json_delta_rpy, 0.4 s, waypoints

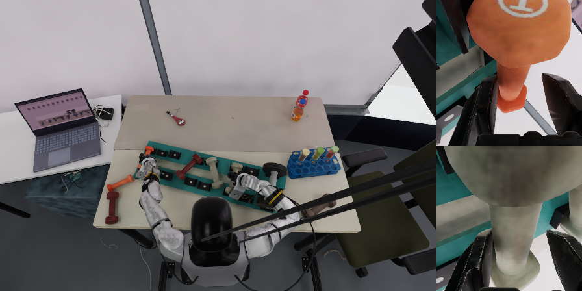R 336 -96 67, 54 35 -77, 18 84 51, 47. L 466 339 67, 73 40 -55, 9 75 66, 39. Camera -126 -12 1092, 53 -2 -85, -4 -100 -1

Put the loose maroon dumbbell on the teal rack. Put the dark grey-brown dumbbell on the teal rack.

{"right": {"position": {"x": -35.4, "y": -64.6, "z": 59.0}, "rotation": {"roll": -11.5, "pitch": 14.9, "yaw": -4.7}, "grip": 0.73}, "left": {"position": {"x": -78.1, "y": -4.8, "z": 24.0}, "rotation": {"roll": -12.6, "pitch": 6.4, "yaw": 5.2}, "grip": 0.67}}
